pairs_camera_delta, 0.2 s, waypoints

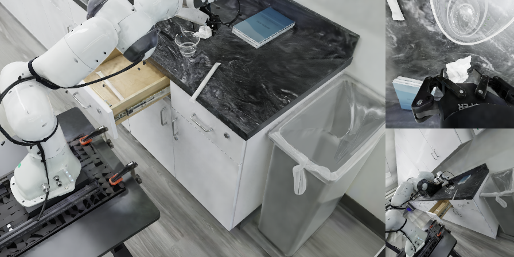R 49 -404 1637, 12 52 85, -85 -39 36, 87. Camera 1008, 0 -65 -76

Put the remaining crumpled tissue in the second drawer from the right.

position x=+2 y=+0 z=+6 rotation rx=+0.8 ry=-0.2 rz=-0.6 grip=+1
